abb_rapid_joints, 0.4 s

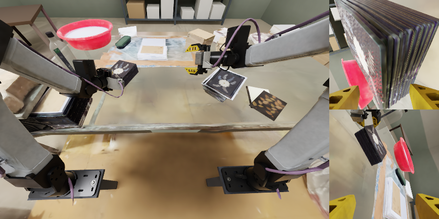R joints 5 107 66 13 -63 -91, 437 -119 196, 31 92 -22, 45 6 89, 63. L joints -4 113 47 37 1 98, 486 279 62, 87 -8 -48, -46 17 -87, 53. Camera -18 -3 461, 58 -2 -81, -2 -100 1
T_ROB_R: MoveAbsJ [5.4,107.1,66.1,12.6,-62.6,-91.3], vmax, fine, tool0;
T_ROB_R: g_MoveTo 62.7;
T_ROB_L: MoveAbsJ [-3.5,112.7,46.9,37.0,1.5,98.0], vmax, fine, tool0;
T_ROB_L: g_MoveTo 53.0;

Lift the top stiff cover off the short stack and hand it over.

T_ROB_R: MoveAbsJ [6.3,110.1,68.6,15.4,-66.3,-92.7], vmax, fine, tool0;
T_ROB_R: g_MoveTo 62.4;
T_ROB_L: MoveAbsJ [-3.4,114.6,44.2,48.1,2.4,97.2], vmax, fine, tool0;
T_ROB_L: g_MoveTo 52.3;
